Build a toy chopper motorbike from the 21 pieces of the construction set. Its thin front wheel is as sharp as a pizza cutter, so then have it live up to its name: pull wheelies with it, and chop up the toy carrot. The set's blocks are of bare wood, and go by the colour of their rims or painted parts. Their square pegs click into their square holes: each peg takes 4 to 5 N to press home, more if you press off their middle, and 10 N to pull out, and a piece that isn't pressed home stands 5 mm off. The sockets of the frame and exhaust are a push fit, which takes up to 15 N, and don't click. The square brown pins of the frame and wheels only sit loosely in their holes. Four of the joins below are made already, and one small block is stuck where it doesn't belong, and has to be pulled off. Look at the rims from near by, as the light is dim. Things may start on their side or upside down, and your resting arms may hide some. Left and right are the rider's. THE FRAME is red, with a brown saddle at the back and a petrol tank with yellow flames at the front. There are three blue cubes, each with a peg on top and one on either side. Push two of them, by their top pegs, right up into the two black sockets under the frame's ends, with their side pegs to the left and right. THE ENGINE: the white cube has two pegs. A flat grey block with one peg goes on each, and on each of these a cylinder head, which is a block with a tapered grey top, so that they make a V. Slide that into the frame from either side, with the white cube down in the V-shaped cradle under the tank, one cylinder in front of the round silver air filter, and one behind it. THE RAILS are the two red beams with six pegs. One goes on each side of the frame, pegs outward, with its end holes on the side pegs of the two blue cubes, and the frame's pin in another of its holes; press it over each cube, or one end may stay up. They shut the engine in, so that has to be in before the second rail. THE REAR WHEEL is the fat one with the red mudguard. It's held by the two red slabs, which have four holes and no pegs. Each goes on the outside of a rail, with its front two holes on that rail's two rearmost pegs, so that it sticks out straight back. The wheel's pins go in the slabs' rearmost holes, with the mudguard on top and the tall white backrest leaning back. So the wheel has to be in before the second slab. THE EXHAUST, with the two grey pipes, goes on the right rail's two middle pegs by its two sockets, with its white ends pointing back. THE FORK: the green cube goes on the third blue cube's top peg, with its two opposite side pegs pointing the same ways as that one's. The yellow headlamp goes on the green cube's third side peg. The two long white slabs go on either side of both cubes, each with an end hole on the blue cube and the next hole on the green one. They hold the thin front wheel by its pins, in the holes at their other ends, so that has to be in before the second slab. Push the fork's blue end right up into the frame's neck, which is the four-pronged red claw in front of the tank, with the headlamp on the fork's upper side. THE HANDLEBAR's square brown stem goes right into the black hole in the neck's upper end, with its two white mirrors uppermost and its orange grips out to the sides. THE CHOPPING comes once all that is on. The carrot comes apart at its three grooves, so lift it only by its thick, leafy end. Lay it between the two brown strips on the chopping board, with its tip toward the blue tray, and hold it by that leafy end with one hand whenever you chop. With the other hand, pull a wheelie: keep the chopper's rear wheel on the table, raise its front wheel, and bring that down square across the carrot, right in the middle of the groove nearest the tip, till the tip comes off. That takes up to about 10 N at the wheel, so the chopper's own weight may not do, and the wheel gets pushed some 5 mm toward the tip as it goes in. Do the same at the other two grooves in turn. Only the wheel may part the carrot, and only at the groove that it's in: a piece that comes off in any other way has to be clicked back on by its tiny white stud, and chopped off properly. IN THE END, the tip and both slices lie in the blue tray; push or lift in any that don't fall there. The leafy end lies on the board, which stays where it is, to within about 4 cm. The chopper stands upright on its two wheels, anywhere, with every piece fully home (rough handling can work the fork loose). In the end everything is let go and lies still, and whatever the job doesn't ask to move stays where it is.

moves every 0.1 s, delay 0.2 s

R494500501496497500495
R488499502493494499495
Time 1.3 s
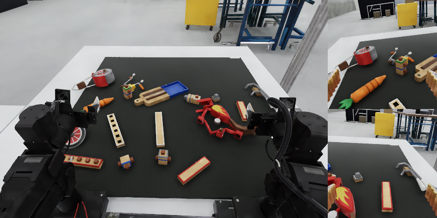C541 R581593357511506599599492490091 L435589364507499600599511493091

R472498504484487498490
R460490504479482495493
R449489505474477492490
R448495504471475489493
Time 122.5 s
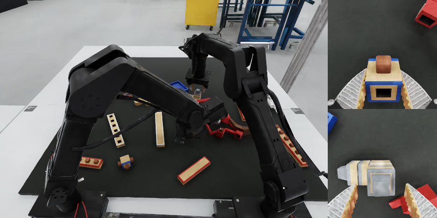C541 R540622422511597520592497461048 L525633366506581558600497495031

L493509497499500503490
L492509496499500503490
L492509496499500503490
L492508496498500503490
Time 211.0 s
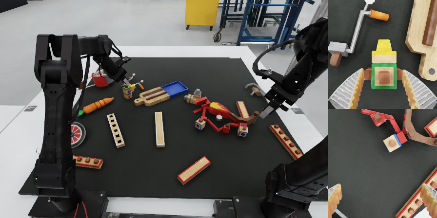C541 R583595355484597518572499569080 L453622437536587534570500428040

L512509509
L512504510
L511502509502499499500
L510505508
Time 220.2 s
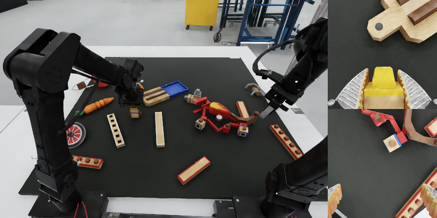C541 R583595355484597518572499569080 L469629406504585553600498496030

L498515498497500501490
L498516497497500502490
L498516497497500502490
L498515498497500501490
L498515498497500501490
L498514498497500501490
L498515498497500501490
L498515498497500501490
L498515498496500502490
L498515498496500502490
L498514498496500501490
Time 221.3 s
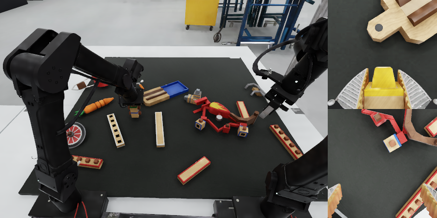C541 R583595355484597518572499569080 L469629406504585553600498496030

L498514498496500502490
L498515498496500502490
L498514498496500502490
L498514498496500501490
L498514498496500501490
L498514498496500502490
L498514498496500502490
L498514498496500501490
L498514498496500501490
L498515498496500502490
L498514498496500502490
L498515498496500502490
L498514498496500501490
L498514498496500501490
L498514498496500502490
L498515498496500502490
L498515498496500502490
L498515498496500501490
L498514498496500501490
L498514498496500502490
L498515498496500502514
L498514498496500502513
L498514498496500501511
L498514498496500501500
L498515497496500502500
L498514497496500502500
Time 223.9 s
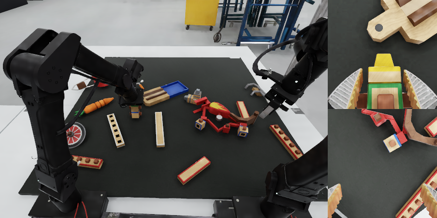C541 R583595355484597518572499569080 L469629406504584553600498496042

L498511497497500501500
L498508496497500501500
L499499494
L499491491499500500500
L498481486497498498500
L498473482496496496500
L495479482488490489500
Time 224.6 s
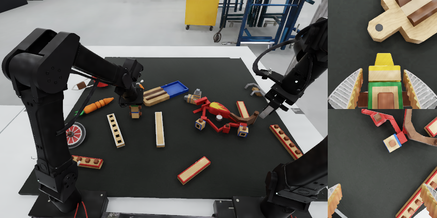C541 R583595355484597518572499569080 L468626406504584554600497496042

L494488484480485483500
L493496489473478475500
L491501490469473470500
L493511487464470468500
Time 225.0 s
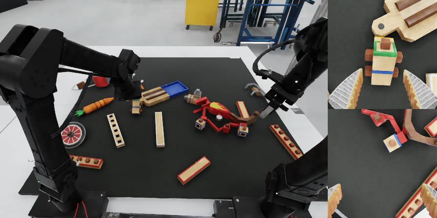C541 R583595355484597518572499569080 L467617404508587549598485509042

L496519483460470467500
L499518481459469467540
L500514481459467466540
L501509483459466466525
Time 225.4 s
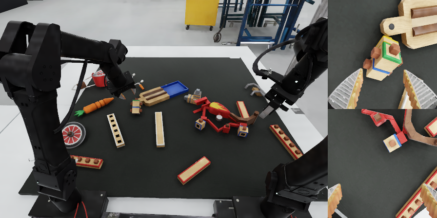C541 R583595355484597518572499569080 L462617406522593531583465544062

L502508483459466466505
L503507483458466467500
L503505483458465467500
L504503484458466468500
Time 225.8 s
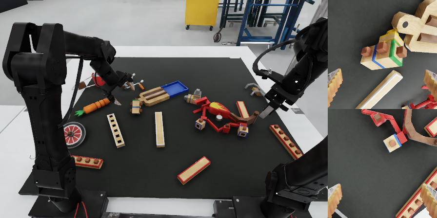C541 R583595355484597518572499569080 L459618406541590514551464578086

L504501486459467468500
L505500488466474473500
L506499489471480477500
L508498490479487483500
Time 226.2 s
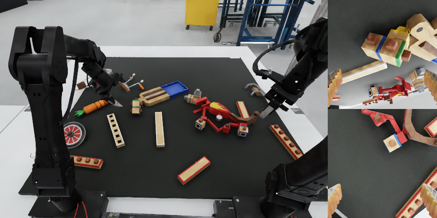C541 R583595355484597518572499569080 L456619406559581505516482597086

L508498491484492487500
L506500491487495489500
L505501491488497491500
L504502491489497491500
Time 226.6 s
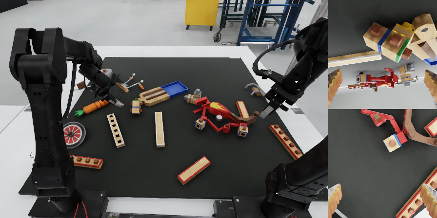C541 R583595355484597518572499569080 L457618405565576503507490599086

L503503492489498492500
L503503492489498492500
L503503492489498492500
L503503492490498492500
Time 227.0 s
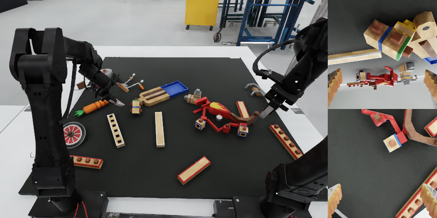C541 R583595355484597518572499569080 L457618405565576503506490599086

L503504492490498492500
L503504492490498493500
L503504492490498493500
L503504492490498493500
L503504492490498493500
L503504492490498493500
L502503493491498493500
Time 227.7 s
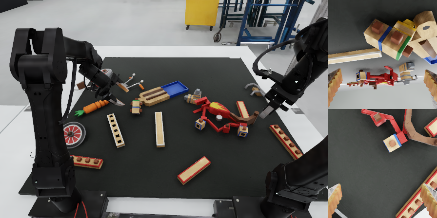C541 R583595355484597518572499569080 L457618405566575502506491599086

L502501494493498495500
L502498496496499497500
L502497497497499498500
L502498498
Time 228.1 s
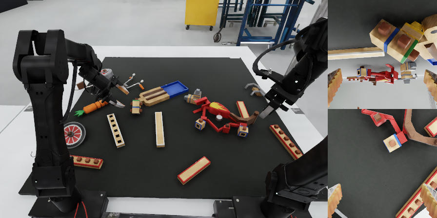C541 R583595355484597518572499569080 L458619404569572499504497600086

L501498498
L501498498
L501498498
L501499498
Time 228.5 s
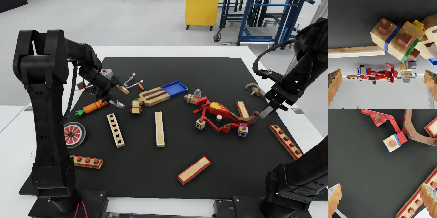C541 R583595355484597518572499569080 L458619404569572499504498600086

L501499498
R492502503500501499500 L495496494500500501500
R484504506499503498500 L489494489501500504500
R465510513498507496500 L473488477504499510500
R452515519498511493500 L459481465507498517500
R441521524500516491500 L446473457511499524500
R438524528501522490500 L439470456513500529500
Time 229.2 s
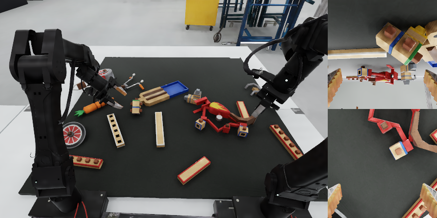C541 R572596357485598516571500570080 L452618399566575500501499600086

R438525531505526489500 L437475452510501532500
R437524535508529490500 L436481448505501533500
R436519539513529492500 L435483445501501534500
R433513544518529494500 L434483443499501534500
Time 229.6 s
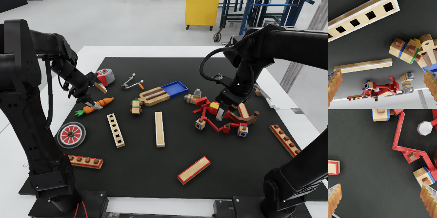C541 R548605361496599511577496563080 L434607388546588514498485599086

R431510545521528497500 L433482441496502534500
R429510544522527499500 L433482440494502534500
R428511543523526501500 L433481439491501534500
R427511543524525503500 L435481438488501534500
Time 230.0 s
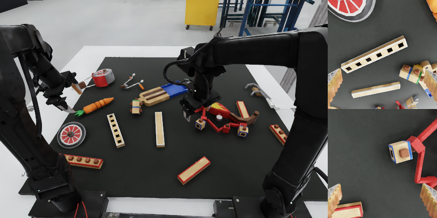C541 R528611369505598519586486549080 L417600376522596518498482598086

R426511541525524506500 L438481439486501532500
R425510541525524508500 L441480442485501530500
R425510540525523511500 L452482452486502525500
R424510539525522513500 L463483462488502521500
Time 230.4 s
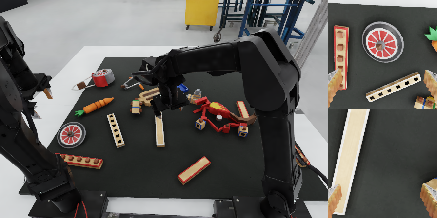C541 R500619379508593535594481527080 L397594359492599511498489599086

R428510535524520515500 L476485476492503516500
R431509533523519516500 L484487484495503513500
R447505527520515514500 L489487490497503510500
R461501523517513512500 L491488491498502509500
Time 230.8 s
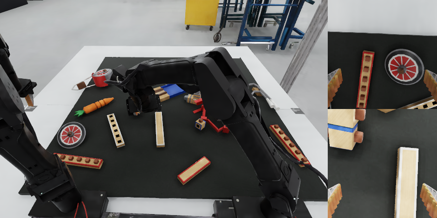C541 R479624387504587548599489511080 L390593352482598503499497600086

R480497516513510507500 L491488492499502509500
R488494514511507505500 L491489492499502508500
R494494510509505503500 L492489493499501508500
R495496508508504502500 L492489493499501508500
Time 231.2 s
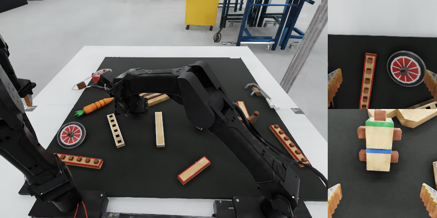C541 R468627392501582557600498501080 L389593352481598502500498600086

R495497507507503501500 L492489493499501508500
R495497507507503501500 L492489493499501508500
R496497507507503500500 L492489493499501508500
R496497507507503500500 L492489493499501508500
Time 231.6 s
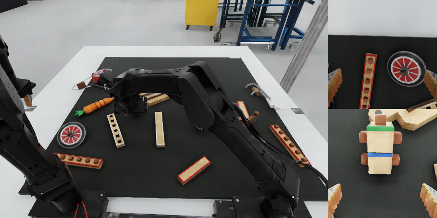C541 R468626392501582557600499500080 L389593352481598502500498600086

R496497506507503500500 L492489493499501508500
R496497506507503500500 L493490494499501507500
R496498506507503500500 L495493496499501505500
R496498506507503500500 L497497497499501503500
R496498506507502500500 L498500498
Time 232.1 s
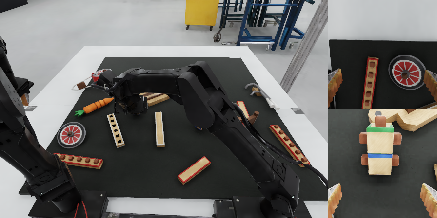C541 R468626392501582558600499500080 L388590350476597502501498600086

R495498506506502500500 L498500499
R495498506506502500500
R495498506506502500500
R496499505506502500500
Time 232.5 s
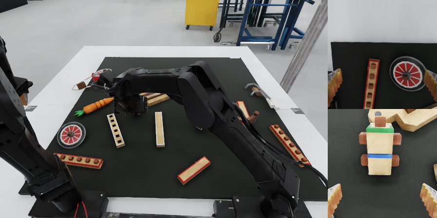C541 R468626393501582558600500499080 L388590350475597502501498600086

R497500505506502500500
R496500504506502500500
R496500504505502500500
R497501503505502500500
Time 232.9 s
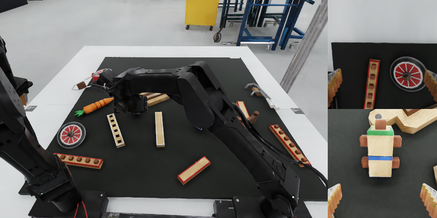C541 R468625393501581559600500499080 L387590350475597502502499600086

R497501503504502500500
R497500503505502500500
R497500503504502500500
R497500503504501500500
R497503505504501500500
R497505507504501500500
R497511513504501500500
R497517518504501500500
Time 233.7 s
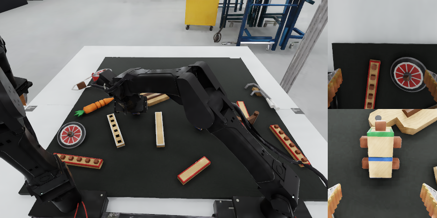C541 R468626393501581559600500499080 L387590350474597501502499600086

R497520521504501500500
R498517523505501500500
R500510521505501501500
R499506520505501501500
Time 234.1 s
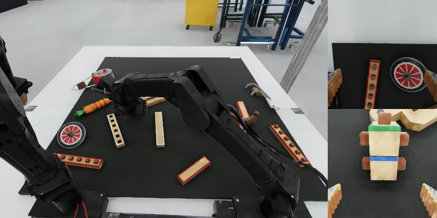C541 R467631395502581559600499499080 L387590350474597501502499600086

R498505518505500501500
R498507517504500501500
R499509516503500500500
R499507516503500500500
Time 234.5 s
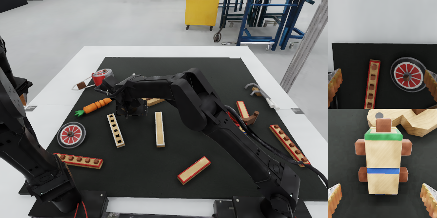C541 R467635399502580560600499498080 L387590350474597501502499600086

R498506515504500501500
R499505512503500501500
R499505511503500501500
R499506511
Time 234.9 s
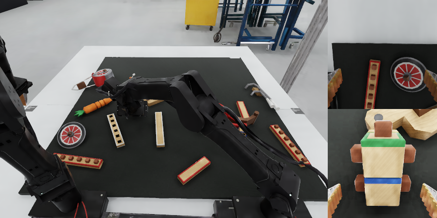C541 R467636401502580561600500498080 L387590350474597501502499600086

R499506510
R499504510
R499501509
R498500509503500501500
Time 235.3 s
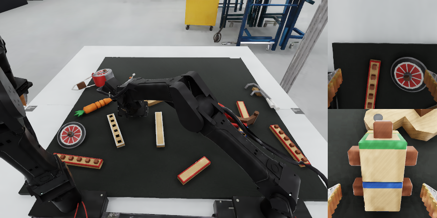C541 R467638402502580560600499498080 L387590350474597501502499600086

R498500508
R498500508
R498501508
R498501508
R498501508
R499501508
R499501508
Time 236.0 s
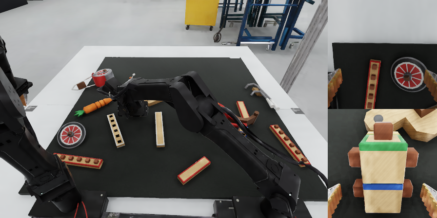C541 R467638402502580561600499498080 L387590350474597501502499600086

R500501507
R499500506
R499500506
R500500506
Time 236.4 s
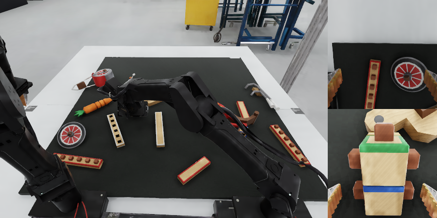C541 R467638403501579561600500498080 L387590350474597501502499600086

R500500505
R500500505
R500500505
R500500505
R500500505
R500500505
R500500505
R500500505
R500501505
R501501504
R501501504
R501500504
R501500504
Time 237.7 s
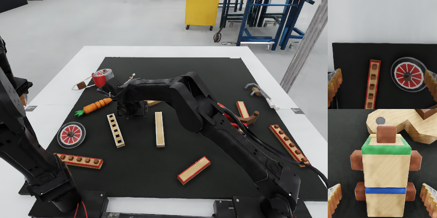C541 R466638403501579561600500498080 L387590350474597501502499600086

R501501504
R501500504
R501501504
R501500504
R501500504
R501500504
R501500504
R501500504
R501500504
R501500503
R501499502
R501499501
hold
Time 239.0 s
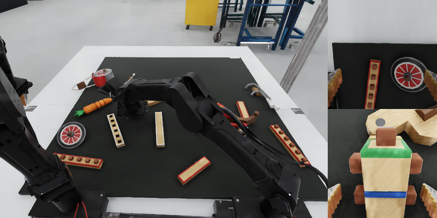C541 R467638404501579562600500498080 L387590350474597501502499600086

hold
hold
R502500500500501499460 L508500502502503499500
R502500500500500499460 L516501504503507497500
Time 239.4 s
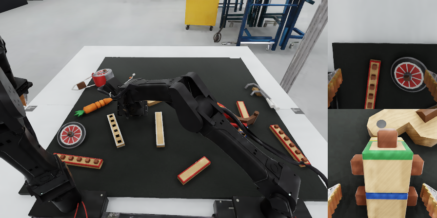C541 R466638404501578562600501498080 L387590350474597501502499600086

R501496500500500499460 L537502510507516494500
R501492500500500499460 L556503517511525490500
R505481502500501499460 L573504522514533486500
R509471504500501499460 L580503524515536484500
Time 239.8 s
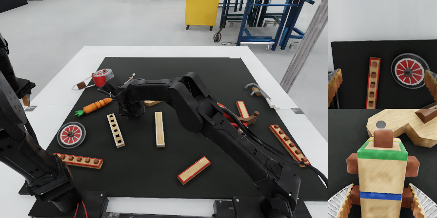C541 R466638404501578562600500498053 L395590350476597507512495599086

R525469513500502499490 L584504525515538482500
R541467521501503500490 L586504525515539480500
R562466529501505501490 L586503525515539479500
R573461536502507503490 L587501525515540479500
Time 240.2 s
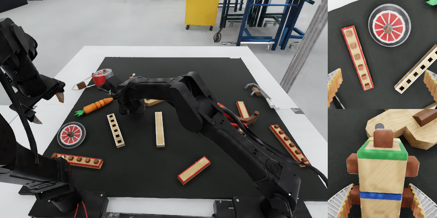C541 R470637405504580560600497498053 L419592355496597525546479586086

R574458531501504506490 L589499525514540478500
R575459528499502507490 L590498524514541477500
R564458514493493512490 L590496523513541476500
R549457502488484517490 L590498523512541476500
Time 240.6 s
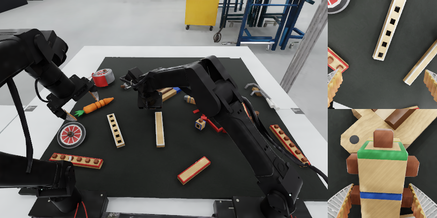C541 R493634411505584555600497494053 L444593360525592532571461559086

R524458480483474524490 L588497521511540476500
R503460462480466529490 L586496519511539476500
R487462441479462531490 L570494514510532479500
R479462426478460533490 L555492510508525482500
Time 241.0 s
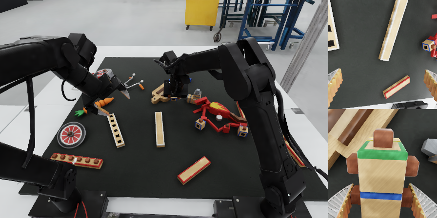C541 R513625415488589543599512503053 L468595364552582523578443526086

R471460414480461534490 L536489507507517486500
R467456409482463536490 L525489504505512490500
R463453407485468534490 L518490503503508492500
R460451407488473532490 L516491501502507493500
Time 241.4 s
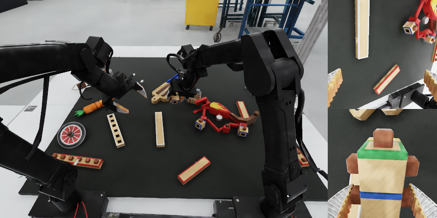C541 R510620396454587517587540529053 L477596367563576518575435511086

R458452411491481525490 L515492501501506494500
R456454415494487520490 L514492501501506494500
R461459434497492516490 L514492501501506494500
R470465452497497513490 L514492501501506494500
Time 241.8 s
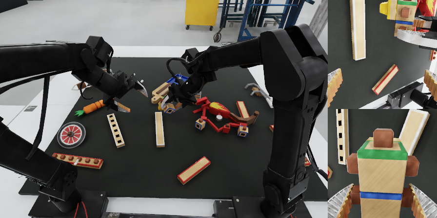C541 R502613376438579500573557538053 L478595367564575518575434509086

R482474473497499511490 L514493501501506494500
R489480482496500509490 L514493501501505494500
R493483486497499508490 L514493501501505494500
R494483485497498508490 L513493501500505495500
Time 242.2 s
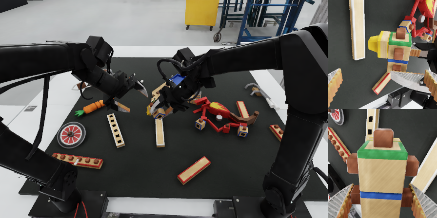C541 R495607365433575498568562540053 L478595367564575518575434509086

R494483485498497507490 L513493500500505495500
R494483484498497507490 L513493500500505495500
R494482484498497507490 L513493500500505495500
R494482485498497507490 L513493500500505495500
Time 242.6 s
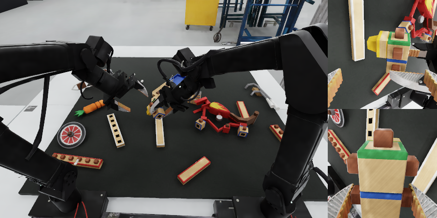C541 R494607365433574498568562539053 L478595367564575518574434508086

R494483485498497507490 L513493500500505495500
R494483484498497507490 L511493501501504495500
R494483485498497507490 L508493502501503496500
R494482485498497507490 L505494502502502497500
R494482485498497507490 L504495502
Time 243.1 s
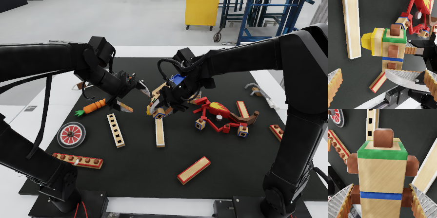C541 R494607365433574498568562539053 L480595366567573515573432507086

R494483485498497507490 L503496502
R494483485498497507490 L502496502
R494482485498497507490 L502496502
R494482485498497507490 L502497502
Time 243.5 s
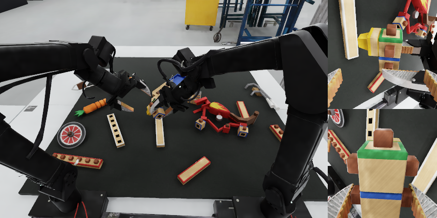C541 R494607365433574498568562539053 L481594366568572515572431506086

R494483485498497507490 L502497502
R494483484498497507490 L502497502
R494483485498497507490 L502497502
R494483485498497507490 L502497502
R494483485498497507490 L502497502
R494483485498497507490 L501497502
R494482485498497507490 L501498501
R494484486498497507490
R495488488498497506490
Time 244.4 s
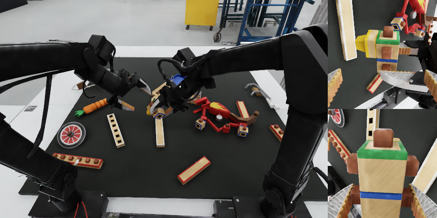C541 R494606364432573498567563539053 L481593367568571515571430505086

R496493490498497504490
R497495491498497503490
R497494492499498503490
R497494492499498503490
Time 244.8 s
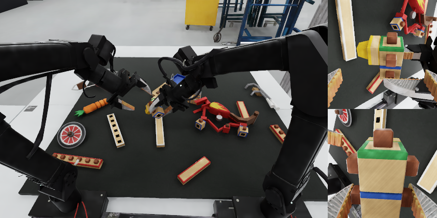C541 R494605363431572497565564539053 L481593367568571515571430505086

R497494492499498503490
R496493493499498503490
R496493493499498503490
R497494494499498503490
R498495495499498503490
R498495495499498503490
